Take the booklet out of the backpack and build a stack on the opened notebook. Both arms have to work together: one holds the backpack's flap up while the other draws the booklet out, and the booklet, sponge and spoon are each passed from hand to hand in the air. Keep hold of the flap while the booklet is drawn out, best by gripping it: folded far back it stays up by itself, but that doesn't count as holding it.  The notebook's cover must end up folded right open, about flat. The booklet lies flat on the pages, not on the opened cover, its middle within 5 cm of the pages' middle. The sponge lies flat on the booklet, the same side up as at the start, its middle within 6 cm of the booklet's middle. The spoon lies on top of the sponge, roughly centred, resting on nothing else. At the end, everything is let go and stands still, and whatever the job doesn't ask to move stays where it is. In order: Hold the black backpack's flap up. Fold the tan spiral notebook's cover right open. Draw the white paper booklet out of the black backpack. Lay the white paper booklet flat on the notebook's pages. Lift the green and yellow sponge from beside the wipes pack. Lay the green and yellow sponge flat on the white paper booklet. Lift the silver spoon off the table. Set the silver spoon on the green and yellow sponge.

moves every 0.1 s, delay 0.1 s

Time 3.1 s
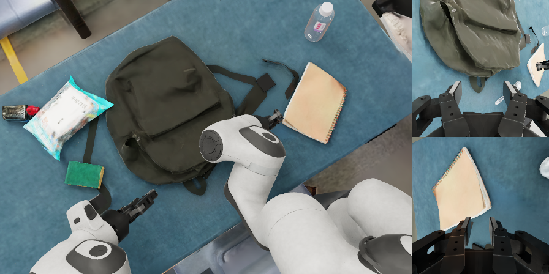C579 R552774312556576533437565458025e562645216 L466752259544572554567434533055e504628165

R520535517507503495500e454553484 L508534509498464480500
R512521513505502497500e468544481 L509537511498468483500
R506511511503500498500 L510540513498472485500
R502505510503499498500 L512546520498481491500
R500503508502498498500e488529478 L514552526498489495500
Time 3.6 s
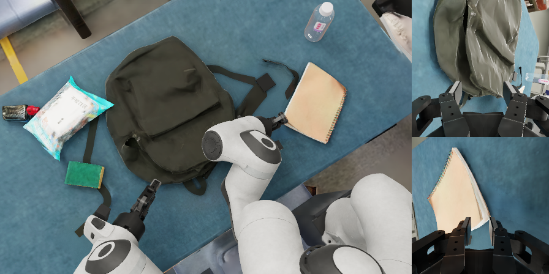C579 R558784314561572533437569465025e549659212 L470761264534561572530421553055e498628174

R500502506e489530477 L512549527497496498500
R501501506502498498500 L509544527497499500500
R502500506503498497500 L504532520
R502500503502499497500e495519484 L501521513
Re497512490 L500512507
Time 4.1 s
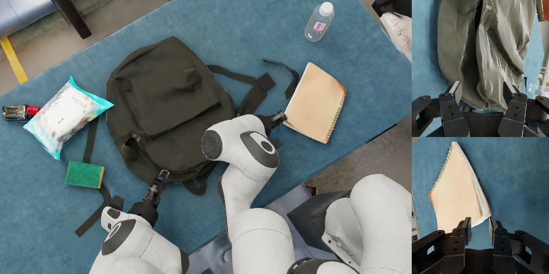C579 R557784316561571535438570465025e547665207 L474774271531562573524421557055e491630191

L500506505
R500499498 L501504504
R500500497 L501503503
R500500497 L502503503
R500500497 L502503502
